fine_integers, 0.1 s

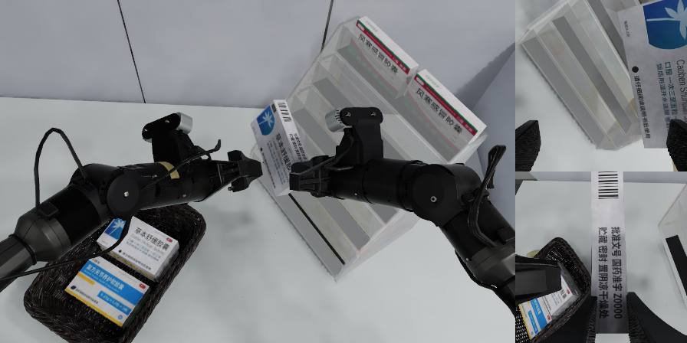R 324 -97 314, 48 57 -67, 37 -82 -43, 21. L 333 9 277, 47 -62 -63, -12 -76 64, 89. Camera -20 -7 897, 50 -3 -86, 1 -100 4
32412,-9746,31357,-24338,-3089,-8135,2067,33326,944,27725,23413,747,6430,8854

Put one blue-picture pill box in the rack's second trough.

35220,-11683,31790,-25441,-4394,-8510,1860,35404,519,25512,23865,-1017,6611,8886
